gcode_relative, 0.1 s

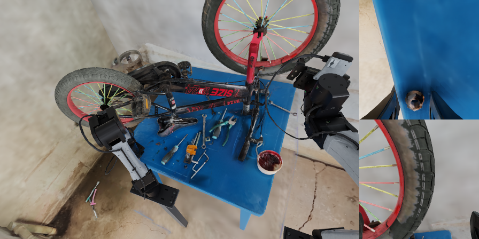R 451 -177 491, 100 2 5, 3 -97 -26, 97. L 146 514 16, 3 17 -99, 97 -25 -1, 31. Camera -149 -37 960, 50 35 -79, 36 -92 -18

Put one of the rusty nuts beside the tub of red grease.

T1 G91 G1 X0.0 Y0.0 Z0.0 A0.0 B0.0 C0.0 S97.8
T2 G91 G1 X0.0 Y0.0 Z0.0 A0.0 B0.0 C0.0 S30.8
